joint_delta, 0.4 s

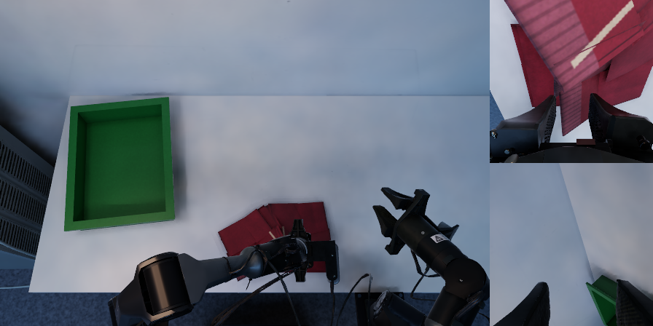R joints -36 38 -40 51 67 52, 219 -249 282, 77 33 -55, -63 25 -73, 37. L joints -70 110 -71 7 33 16, 156 -110 71, 17 -30 -94, 98 0 18, 31. Camera 7 42 1063, 36 -1 -93, -2 -100 0

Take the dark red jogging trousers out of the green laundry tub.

R500500500500500500499 L500489494505492500503
